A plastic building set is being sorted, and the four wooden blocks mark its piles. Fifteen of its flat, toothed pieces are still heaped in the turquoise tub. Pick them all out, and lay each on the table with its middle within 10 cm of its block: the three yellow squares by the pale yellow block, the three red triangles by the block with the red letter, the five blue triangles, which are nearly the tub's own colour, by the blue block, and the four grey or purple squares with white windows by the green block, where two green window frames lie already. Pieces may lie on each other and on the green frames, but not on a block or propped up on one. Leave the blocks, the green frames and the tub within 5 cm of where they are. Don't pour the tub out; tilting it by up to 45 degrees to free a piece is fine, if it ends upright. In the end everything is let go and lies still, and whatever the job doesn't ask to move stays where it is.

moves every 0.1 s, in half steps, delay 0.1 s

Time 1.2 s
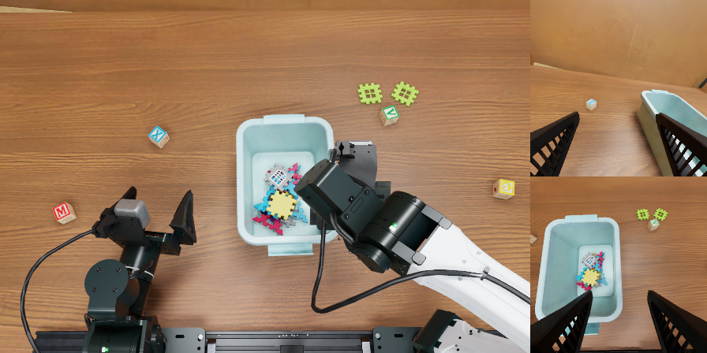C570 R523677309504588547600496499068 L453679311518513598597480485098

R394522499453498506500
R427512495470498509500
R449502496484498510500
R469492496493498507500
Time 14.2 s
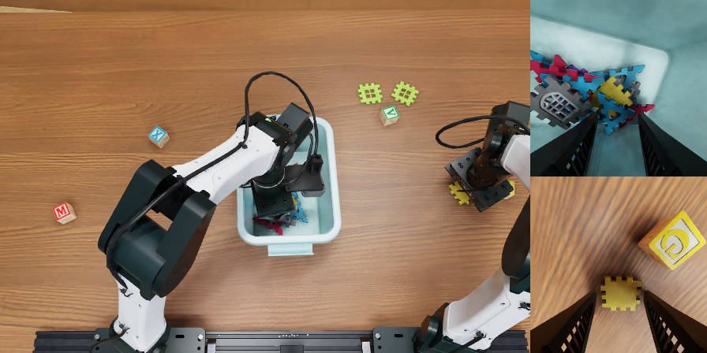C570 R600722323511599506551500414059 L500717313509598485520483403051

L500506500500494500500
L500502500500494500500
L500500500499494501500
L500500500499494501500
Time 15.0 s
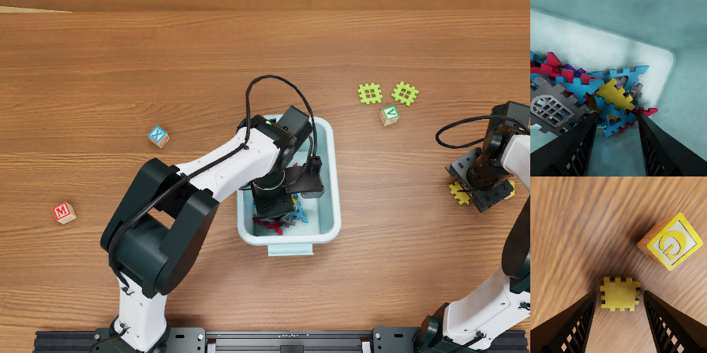C570 R600722323512599506551499414059 L500718313509598485522483404047

R508442523507500499500 L505486509503498497493
R507414521509500497500 L512474516504500496495
R505392520511500497500 L512470516504500496495
R508378523516500496500 L514466517506500494495
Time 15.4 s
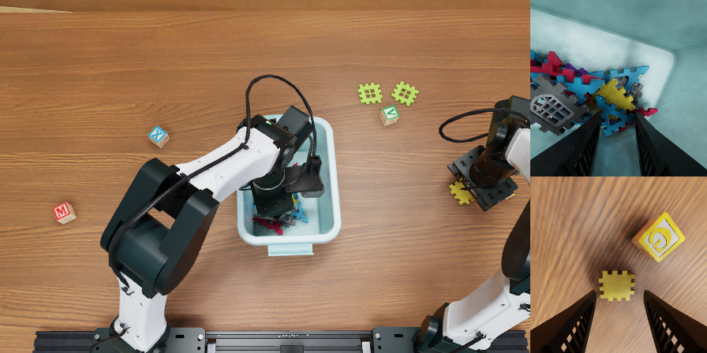C570 R599717322510600501551496414059 L500718313509598485523484404042

R506396524516500496500 L512442510504500496505
R505422520513500496500 L513418507504500496500
R505452514511500497500 L515384513509500492500
R505464514511500497500 L517360515512500489500
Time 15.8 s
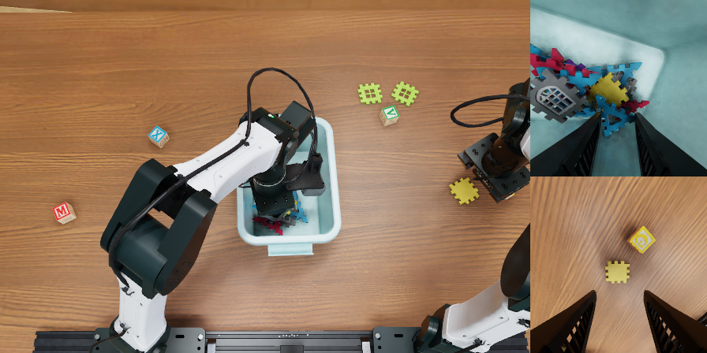C570 R599706322510599501551496414059 L499711312506598481524480405042

R505466517511500497500 L502354523519500488500
R505466517511500497500 L487362527524500488500
R505466517511500497500 L461394532530502488500
R505468517511500497500 L441420540537502490500
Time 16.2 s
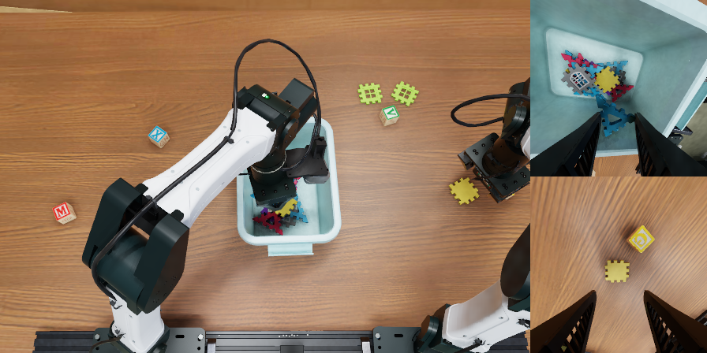C570 R600705322510599502551496414059 L499695312509599486524484404042

R504472513511500497500 L441452537531502492500
R503482509507500499500 L453478523524504496500
R500492503 L473492512514506500500
L483490505510506502500
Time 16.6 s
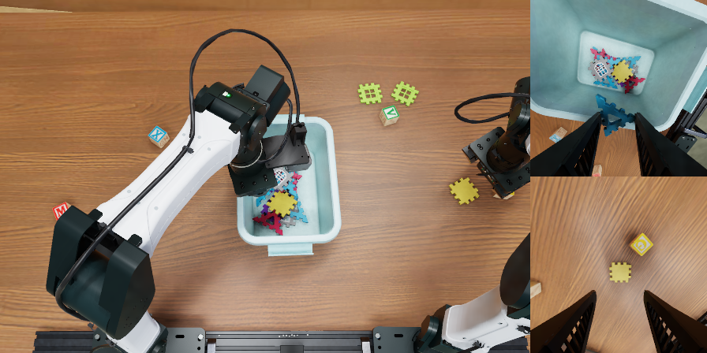C570 R600701324512599507551500414059 L492690317513599498525495403042

L487482507510506499500
L490480507510504499500
L490480507509504497500
L490478507509504497500
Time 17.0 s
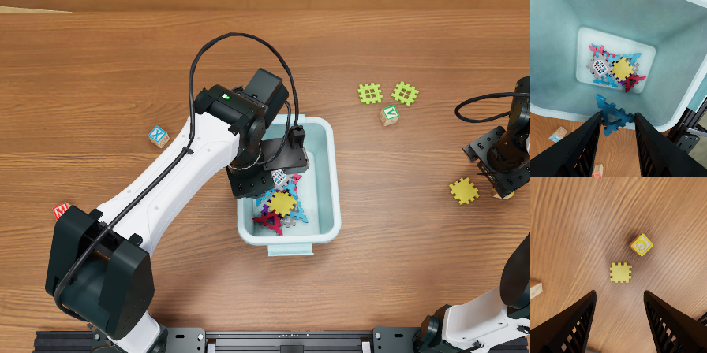C570 R600701324512599507551500414059 L491690317512599498524496403042

L491482505507504499500
L496490504
L497498503
hold
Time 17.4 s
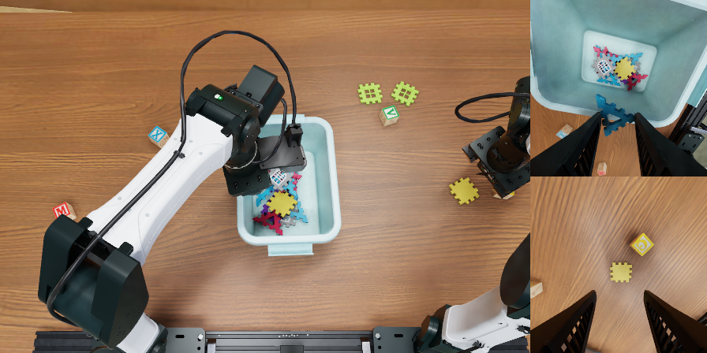C570 R600701324511599507551500414059 L490687317513599502522499402042

hold
hold
hold
R493494501500496500500 L496500504500496500500
R484486501500492500500 L488500508500494500500
